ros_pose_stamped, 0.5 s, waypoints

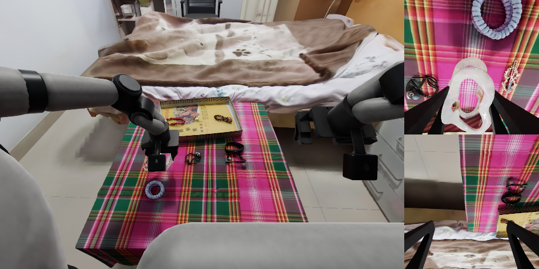R 348 -200 216, 32 -1 -95, 2 100 -1, 89. L 416 183 61, -1 0 -100, -7 100 0, 46. Base. Camera 64 62 528, 70 1 -72, 0 -100 -1
right_pose: {position: {x: 0.3478, y: -0.2002, z: 0.2159}, orientation: {x: 0.008, y: 0.987, z: -0.005, w: 0.162}}
right_gripper: {position: 0.0894}
left_pose: {position: {x: 0.4160, y: 0.1830, z: 0.0614}, orientation: {x: 0.033, y: -0.999, z: 0.000, w: 0.003}}
left_gripper: {position: 0.0459}
base: {forward: 0.0000, left: 0.0000, turn_left: 0.000}

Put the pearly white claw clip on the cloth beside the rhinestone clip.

left_pose: {position: {x: 0.4237, y: 0.1858, z: 0.0349}, orientation: {x: 0.029, y: -1.000, z: 0.002, w: 0.005}}
left_gripper: {position: 0.0402}
